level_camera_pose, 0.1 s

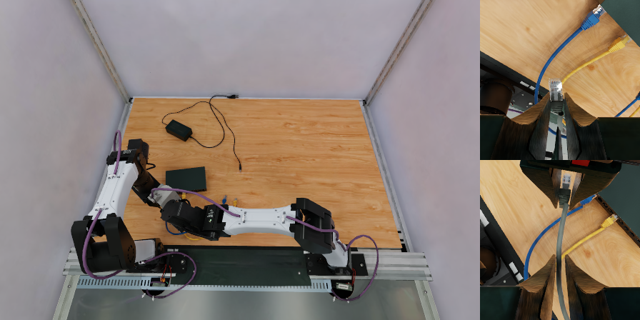R -217 836 283, -67 59 45, 55 -1 83, 10. L -278 854 331, 1 100 -2, 69 0 72, 14. Camera 963, 0 86 51, 100 0 0
R446709321433559545555499583010 L430713333501600498569500572014

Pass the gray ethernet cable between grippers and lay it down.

R446709321433559545555499583040 L430713333500600499569500572000
